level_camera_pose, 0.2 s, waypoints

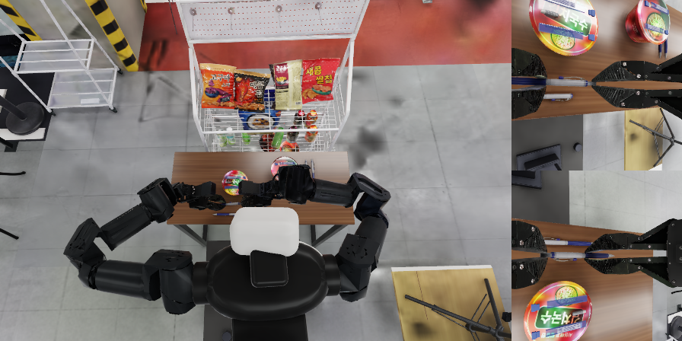R -59 1233 317, -55 83 0, 0 0 100, 5. L -146 1252 317, 60 80 2, 2 1 -100, 8. Camera 1354, -1 94 35, 100 1 0
R485808329445583500500500600005 L464813329560580502502501400008

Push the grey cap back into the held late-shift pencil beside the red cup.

R488809329440580501501499600000 L464813329560580501502500400000
